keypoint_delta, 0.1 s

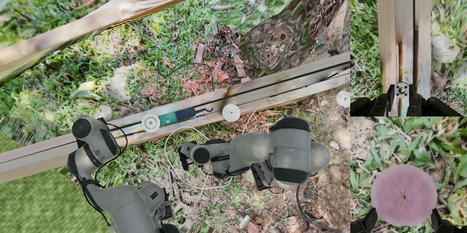R 114 1489 -38, 0 100 0, -28 0 96, 83. L -316 1243 62, 0 100 0, -27 0 96, 26. Camera 1507, 0 99 11, 100 0 0

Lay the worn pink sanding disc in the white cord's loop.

R499508500493500523508500475 L500500500507500475493500525
